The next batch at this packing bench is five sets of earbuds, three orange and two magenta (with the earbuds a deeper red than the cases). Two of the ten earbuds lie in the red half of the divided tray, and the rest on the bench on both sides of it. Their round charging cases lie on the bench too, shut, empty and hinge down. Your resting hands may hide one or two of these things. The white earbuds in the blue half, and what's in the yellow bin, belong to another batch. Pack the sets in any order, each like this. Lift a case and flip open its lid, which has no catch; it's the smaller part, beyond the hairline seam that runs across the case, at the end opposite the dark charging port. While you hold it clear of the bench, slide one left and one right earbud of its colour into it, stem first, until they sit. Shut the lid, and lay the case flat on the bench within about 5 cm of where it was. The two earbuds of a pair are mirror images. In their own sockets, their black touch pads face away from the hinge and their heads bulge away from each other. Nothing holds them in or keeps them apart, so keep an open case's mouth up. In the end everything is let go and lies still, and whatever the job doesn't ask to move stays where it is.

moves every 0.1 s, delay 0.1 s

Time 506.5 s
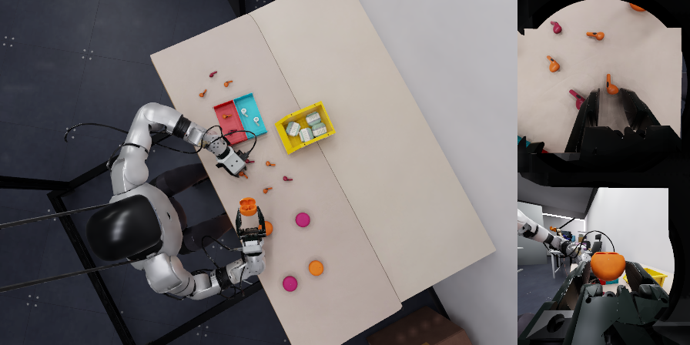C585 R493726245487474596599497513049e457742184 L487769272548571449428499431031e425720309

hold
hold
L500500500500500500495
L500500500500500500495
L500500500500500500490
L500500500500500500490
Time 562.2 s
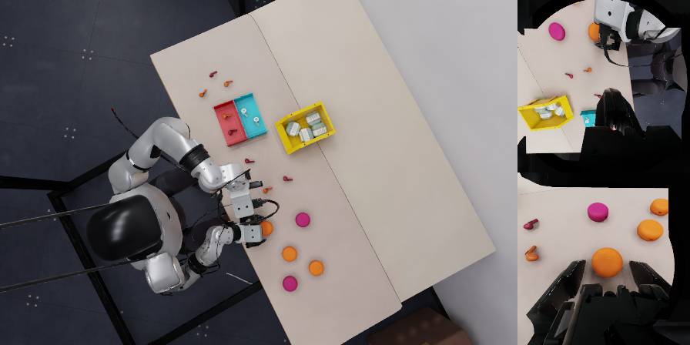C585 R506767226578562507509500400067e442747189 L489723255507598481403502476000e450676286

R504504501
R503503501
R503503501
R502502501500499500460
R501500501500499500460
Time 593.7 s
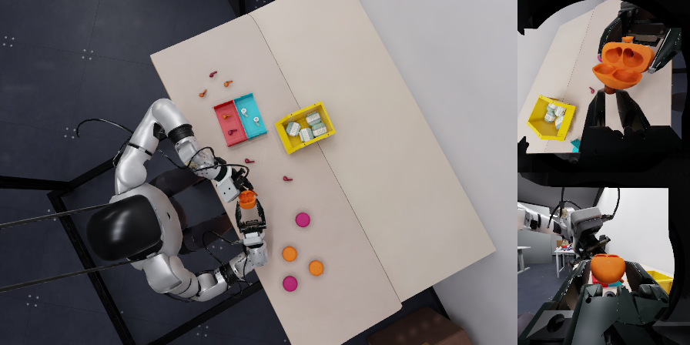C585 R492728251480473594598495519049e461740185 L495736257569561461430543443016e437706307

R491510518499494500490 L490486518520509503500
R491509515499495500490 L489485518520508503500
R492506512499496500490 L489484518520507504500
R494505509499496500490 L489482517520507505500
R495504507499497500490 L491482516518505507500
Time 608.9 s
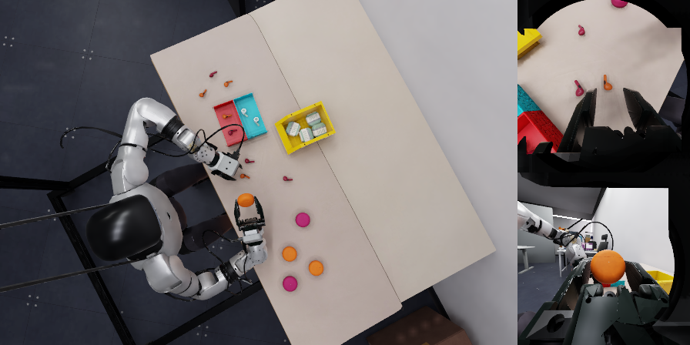C585 R491729252478474594598495521049e462741185 L485762271563570467455498411040e422716310

hold
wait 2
L500496500500500500495
L500493500501500500495
L496480502503504502490
L493469504505508504490
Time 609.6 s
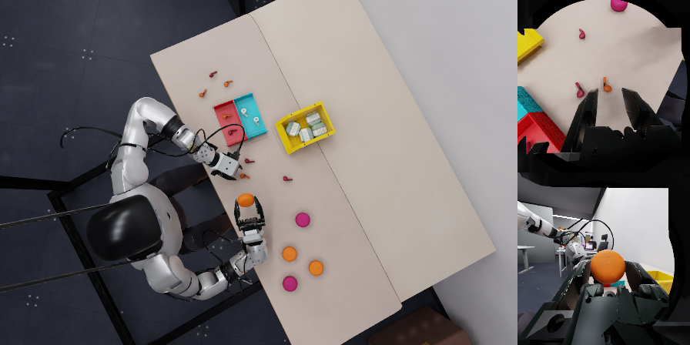C585 R491729252478474594598495521049e462741185 L485759271563570467454499411034e423714311

L492476503504507504490
L493477499504509506490
L496471499506511507490
L498471501506509506490
R499500501 L500474501506509508492
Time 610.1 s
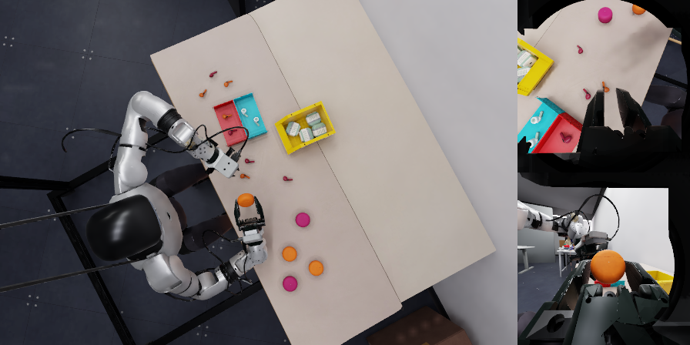C585 R491729252478474594598495521049e462741185 L484744271554576464440505420016e426703311

R499501502 L504471499506510508493
R499501502 L506472500506509506495
R498502504 L505475500507509507495
R497502506500499500490 L508473499509511508500
R497504510500498500490 L509476495511513508500
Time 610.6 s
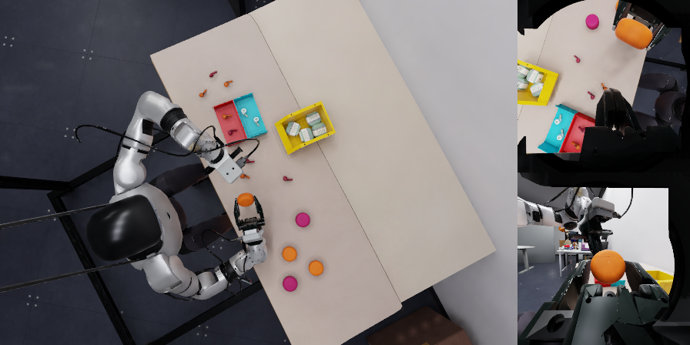C585 R490729252478474594598496521049e462741186 L485731267540584463425506434000e435694307

R497504512500497500490 L507483497512512509500
R496505511500497500490 L506488495511512508500
R495505510500497500490 L507489494510512507500
R496504509500497499490 L507492493509511507500
R497503508 L507493493509510506500
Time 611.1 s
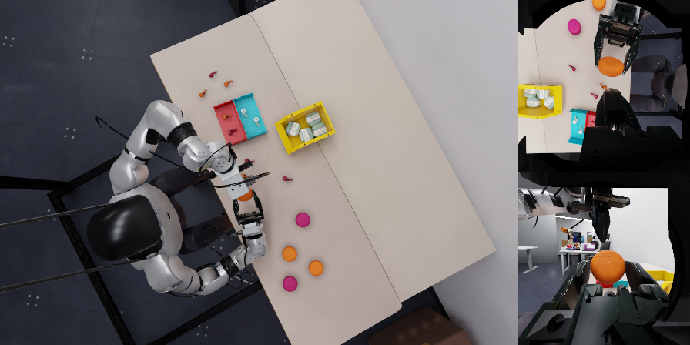C585 R489731256476474593597496524049e462742188 L487722261521593469411506455000e444682298

R497502505 L506496499506505503500
R497501503 L507499499505504502500
R498501503 L507500497505504502500
R498500503 L507499497504504501500
R498500502 L507500499504502501500
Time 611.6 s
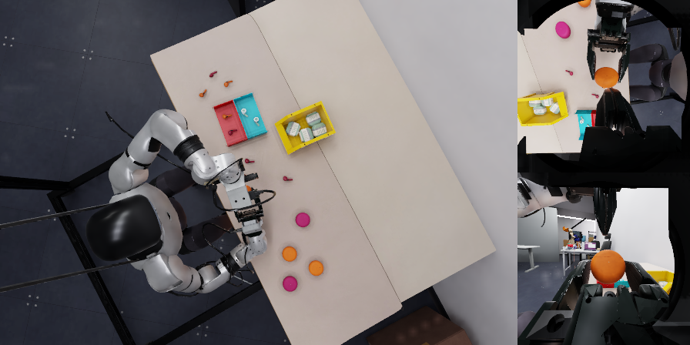C585 R489732257474474593597496525049e463742190 L488721257512596475405503468000e448678291

R498499502 L506501499504502501500
R498499502 L506501498504503501500
R498499502 L506502500503502501500
R498499502 L506502500503502500500
R498499502 L506502501
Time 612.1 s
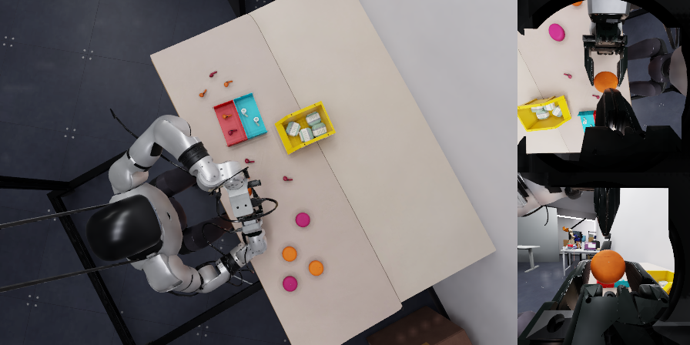C585 R489732258474475593597496525049e463742190 L488722255507597478403501475000e450677288

R498499502 L506501502502500499500
L505500502
L505499503
L505499504
L505499504
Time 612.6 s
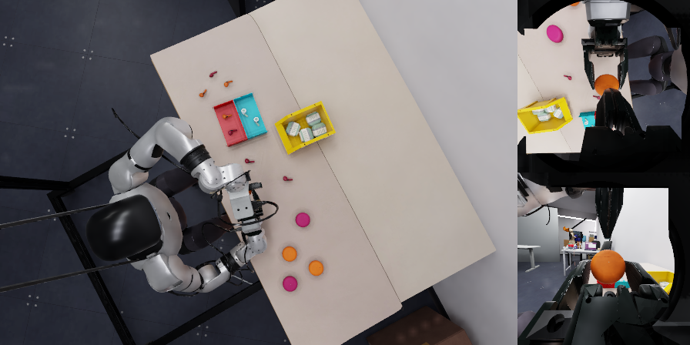C585 R488732258474474593596496526049e463742190 L489723254506598479403501477000e451678287

L504499504
L504499504
L504499504
L504499504
L504499504
L504499503
L502499501
hold
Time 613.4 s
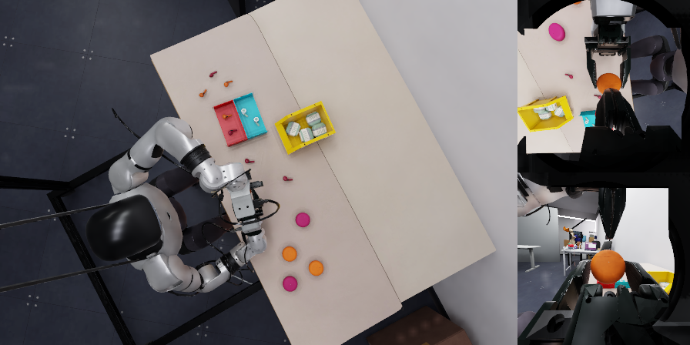C585 R488732258474474593596495526049e463742190 L490723255507598480403502476000e451678287

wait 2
L500503499
L499506498501501500500
L500510497
L499514495
L500513496
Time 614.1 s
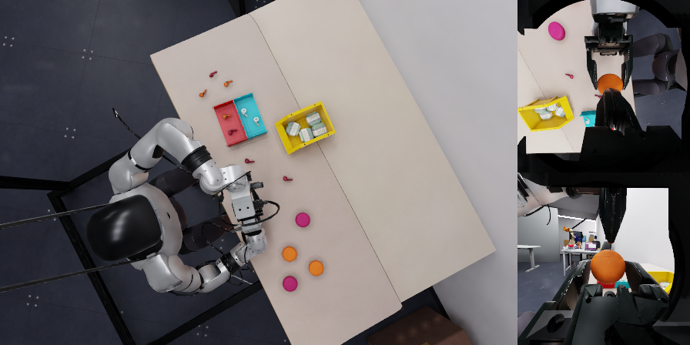C585 R488732258474474593596495526049e463742190 L490725255507598482403503476000e452678287

L499510498
L498507500
L497506502
L497503503
L497501504
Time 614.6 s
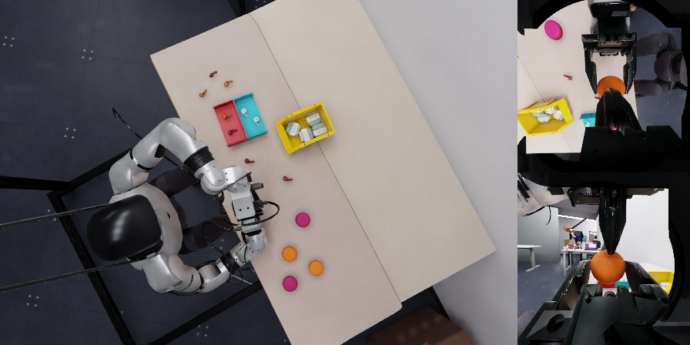C585 R488732258473475593596495526049e463742190 L490728254508598481403503477000e452680287

L497500506
L497500507
L497500508
L497501509
L497503510
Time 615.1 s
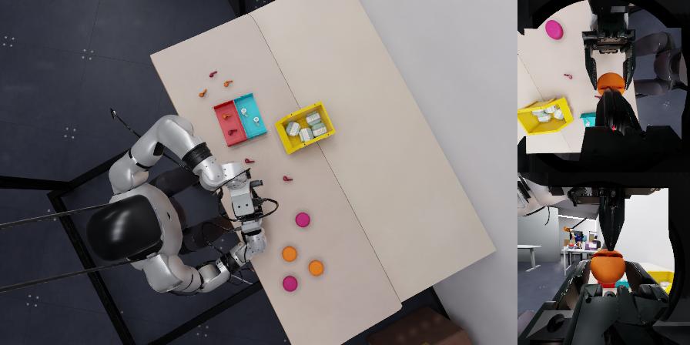C585 R488732258473475593596496526049e463742190 L489727256508598480403503477000e451680289

L497505510
L497507509
L497508509
L496509507
L496510506
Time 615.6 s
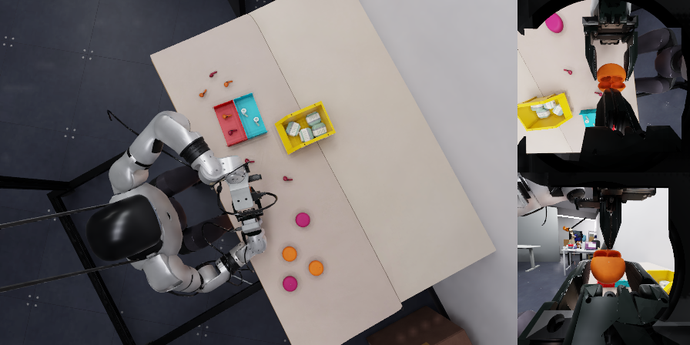C585 R488732258474475593597496526049e463742190 L489727260508598481403504476000e449680291

L497511504
L497510501
L497504503
L496500506
L496497509
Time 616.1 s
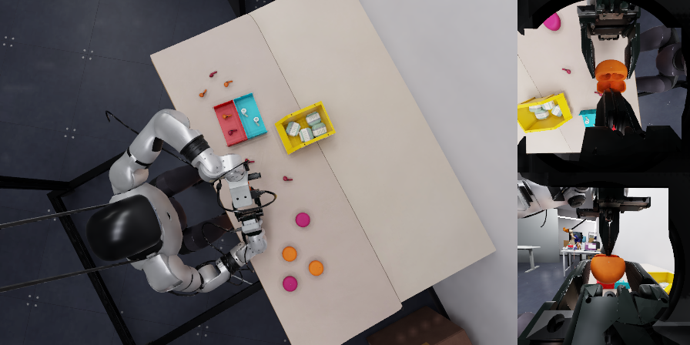C585 R488731258474474593596495526049e463742190 L488729261508598480403503478000e449681293

R500502500 L496496511
R501502499 L498498509
R501502499 L498499503
R501502500
R501502500
